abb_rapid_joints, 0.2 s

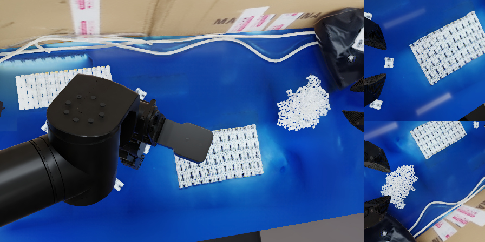R joints 28 -57 3 -134 -4 56 42, 266 -285 141, 18 29 -94, 86 -51 0, 44. L joints -37 46 -87 -112 -19 36 -55, 244 88 46, -12 -23 -97, -88 47 -1, 44. Camera 184 179 851, 11 -20 -97, -14 -97 19
T_ROB_R: MoveAbsJ [28.2,-56.5,2.9,-134.2,-4.1,56.0,41.6], vmax, fine, tool0;
T_ROB_R: g_MoveTo 43.6;
T_ROB_L: MoveAbsJ [-37.4,45.6,-86.7,-112.3,-19.4,36.1,-54.6], vmax, fine, tool0;
T_ROB_L: g_MoveTo 43.7;

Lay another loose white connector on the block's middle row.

T_ROB_R: g_MoveTo 45.0;
T_ROB_L: MoveAbsJ [-37.4,44.9,-87.5,-111.6,-20.0,35.4,-54.6], vmax, fine, tool0;
T_ROB_L: g_MoveTo 45.2;
